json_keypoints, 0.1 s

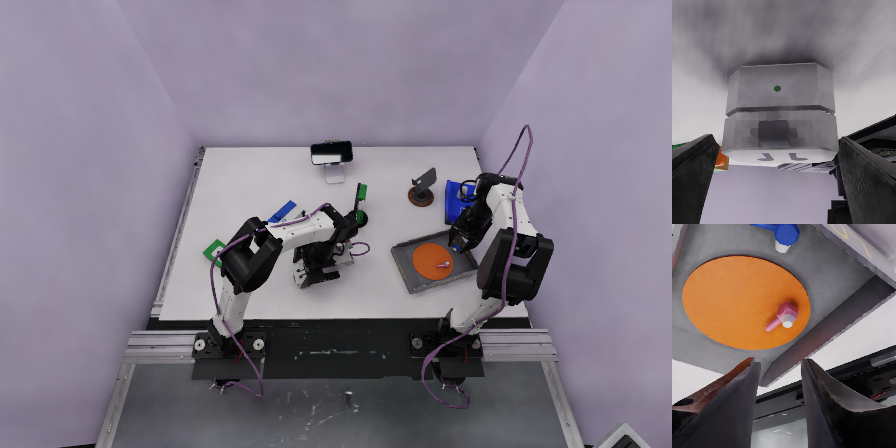R 263 -361 109, -1 0 -100, -64 -77 1, 29. L 203 108 47, -10 28 -95, -94 -33 0, 81. Camera -173 11 951, 52 -1 -85, -1 -100 0
{"right": {"points": [264.5, -361.4, 229.1, 278.5, -342.3, 108.9, 247.4, -379.9, 109.2]}, "left": {"points": [215.2, 74.4, 161.8, 155.2, 91.2, 47.5, 250.4, 125.0, 47.1]}}

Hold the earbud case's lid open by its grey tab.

{"right": {"points": [264.7, -361.5, 229.0, 278.7, -342.1, 108.9, 247.2, -380.2, 109.2]}, "left": {"points": [215.2, 74.4, 161.8, 173.9, 97.8, 47.4, 231.7, 118.3, 47.2]}}
